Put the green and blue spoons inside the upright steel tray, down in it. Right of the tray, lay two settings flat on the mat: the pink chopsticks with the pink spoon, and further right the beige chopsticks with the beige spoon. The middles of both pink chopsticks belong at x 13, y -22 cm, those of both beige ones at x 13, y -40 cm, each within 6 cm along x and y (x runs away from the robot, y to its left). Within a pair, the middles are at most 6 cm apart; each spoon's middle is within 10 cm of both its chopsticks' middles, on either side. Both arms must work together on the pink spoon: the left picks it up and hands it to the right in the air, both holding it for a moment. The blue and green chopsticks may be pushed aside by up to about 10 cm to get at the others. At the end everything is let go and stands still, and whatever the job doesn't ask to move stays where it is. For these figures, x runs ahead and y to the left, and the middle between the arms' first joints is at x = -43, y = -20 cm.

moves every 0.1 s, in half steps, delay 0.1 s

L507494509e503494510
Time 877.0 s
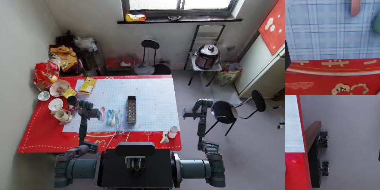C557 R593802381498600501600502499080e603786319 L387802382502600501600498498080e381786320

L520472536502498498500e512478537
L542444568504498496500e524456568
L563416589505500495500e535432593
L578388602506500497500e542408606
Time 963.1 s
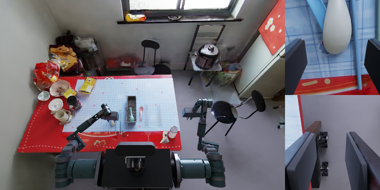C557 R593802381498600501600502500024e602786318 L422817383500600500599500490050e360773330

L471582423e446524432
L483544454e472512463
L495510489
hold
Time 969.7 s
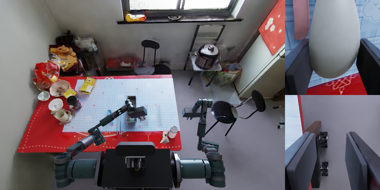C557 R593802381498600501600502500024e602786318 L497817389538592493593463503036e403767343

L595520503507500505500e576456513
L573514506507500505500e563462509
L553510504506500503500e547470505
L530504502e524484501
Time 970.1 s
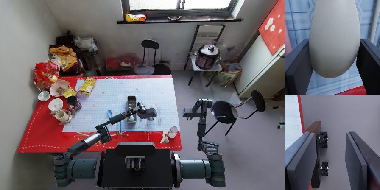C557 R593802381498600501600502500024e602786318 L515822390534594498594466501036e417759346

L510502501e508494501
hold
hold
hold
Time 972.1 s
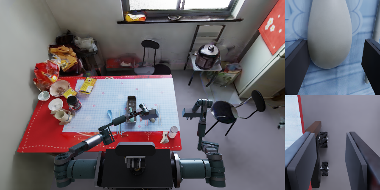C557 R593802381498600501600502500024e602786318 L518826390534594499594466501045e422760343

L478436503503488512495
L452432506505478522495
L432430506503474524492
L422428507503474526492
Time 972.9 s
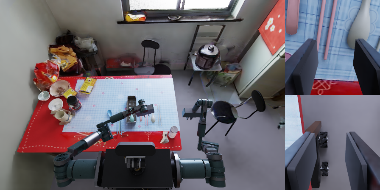C557 R593802381498600501600502500024e602786318 L502806392514599507597485520030e419755347

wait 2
L484504504e490508499
L439516513498498502500e461528494
L380532524496494502500e424552487
L326542528496490504500e390570474
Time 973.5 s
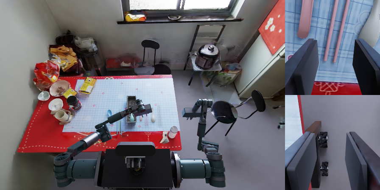C557 R593802381498600501600502500024e602786318 L494808393514599506597485521030e413760346

L283546525497486508500e371574461
L258540514499484512500e363570445
L254526500504484516500e364558437
L275514490504486518500e378540438
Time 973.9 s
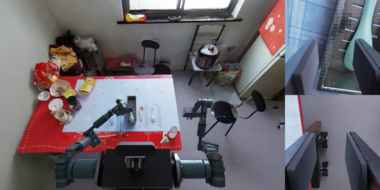C557 R593802381498600501600502500024e602786318 L448816398506600507595492530030e388773338

L323504484504490516500e407524448
L392498486503494510500e444512466
L459500493e478504486
L494500499
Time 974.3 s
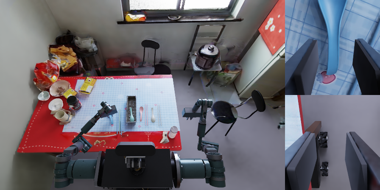C557 R593802381498600501600502500024e602786318 L417816395496599510593500536030e371778329

hold
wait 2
L498512502
L498524504500502500500
L500528504500504500500
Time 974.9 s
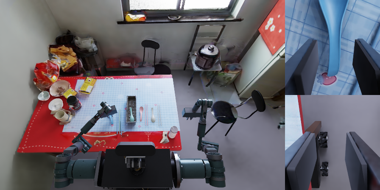C557 R593802381498600501600502500024e602786318 L417818396496599510594500535030e370779328

L500528504
L498528502
L500528500
L500528500
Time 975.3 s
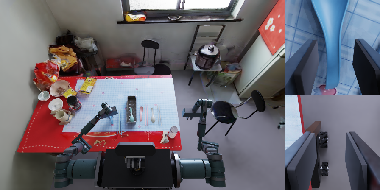C557 R593802381498600501600502500024e602786318 L417823396497599510594500534030e370780327

L500528500
L500518498
L500510498
L500508500
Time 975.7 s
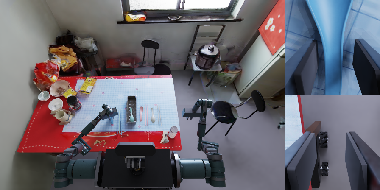C557 R593802381498600501600502500024e602786318 L417828396497599510594500534030e370781325

L500504500500502500495
L500502500500502500495
L500500500500500500492
L500500500500500500492
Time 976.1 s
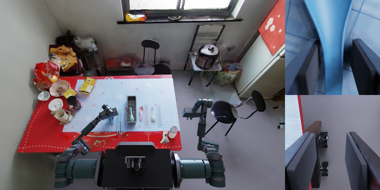C557 R593802381498600501600502500024e602786318 L417829396497599510594500533024e369781325

L500500500500500500492
L500500500500500500492
L500500500500500500492
L500500500500500500492
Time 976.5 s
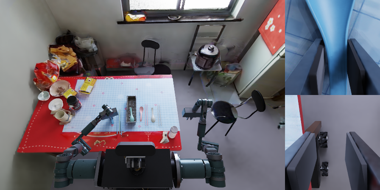C557 R593802381498600501600502500024e602786318 L417829396497599510594500533017e369781325

L500500500500500500495
L500500500500500500506
L500474500
L500450500
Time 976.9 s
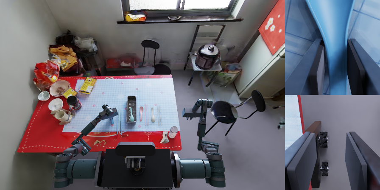C557 R593802381498600501600502500024e602786318 L417828396496599509594500533017e370780326

L515444510500506498500
L526446519502514496500
L539446528502516496500
L544446531502516498500
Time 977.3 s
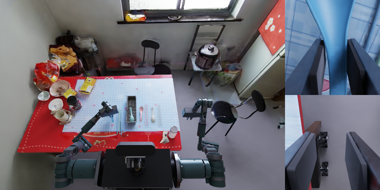C557 R593802381498600501600502500024e602786318 L421818398498600509596499527017e372777331

L550444534502516498500
L555446536502516498500
L533468522502510498500
L509488507
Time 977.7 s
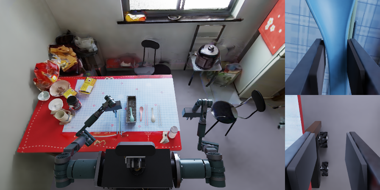C557 R593802381498600501600502500024e602786318 L430807405501599511599497516017e378771339

hold
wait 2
L507502505e504498504
L524508515498500498500e518490512
L544514529e533482522
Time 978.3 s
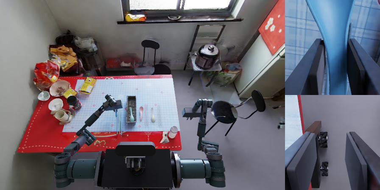C557 R593802381498600501600502500024e602786318 L432807406502599510599497516017e380769341

L563516541498500498500e550472530
L578518549498500498500e560462535
L584516551498502498500e567452539
L584514549e571446536
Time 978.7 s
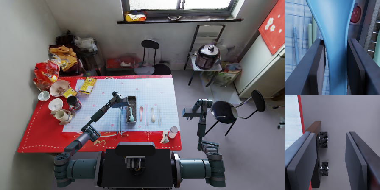C557 R593802381498600501600502500024e602786318 L446811415503600508599495516017e390763347

L580512547e572444532
L571510542502500502500e571442526
L559506537e563446519
L544502529502500504500e554450514
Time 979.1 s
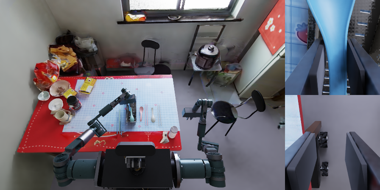C557 R593802381498600501600502500024e602786318 L461815425503600509599495516017e404752353

L533498520e541462509
L518498512502500502500e525478505
L507498505e508492501
hold
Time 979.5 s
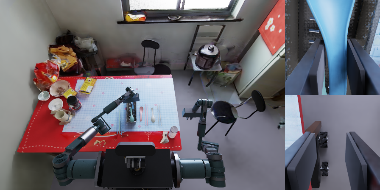C557 R593802381498600501600502500024e602786318 L467815428502599510599497515017e412745355

hold
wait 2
L500512500
L500524500
L500528500
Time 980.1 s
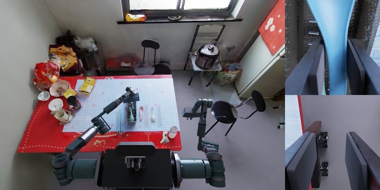C557 R593802381498600501600502500024e602786318 L467816429502599511599496516017e412745355

L500530498
L500520498
L500518500e496494504
L500524500e498494504
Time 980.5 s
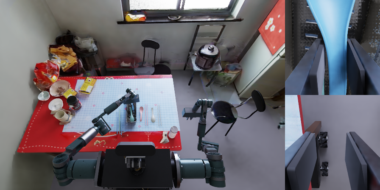C557 R593802381498600501600502500024e602786318 L467821428502599510599496516017e413746354

L496528500
L500530500
L500518500
L500510498
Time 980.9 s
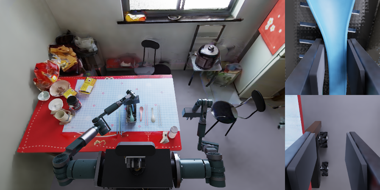C557 R593802381498600501600502500024e602786318 L467826429502599510599497516017e413746354

L500510500
L500506500500500500514
L500502498500500500508
hold
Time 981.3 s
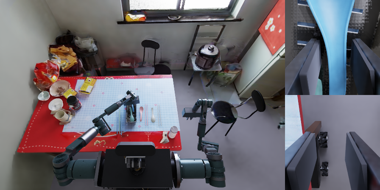C557 R593802381498600501600502500024e602786318 L467828429502599511599496516026e414746354

hold
hold
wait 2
L500452500
L500404500
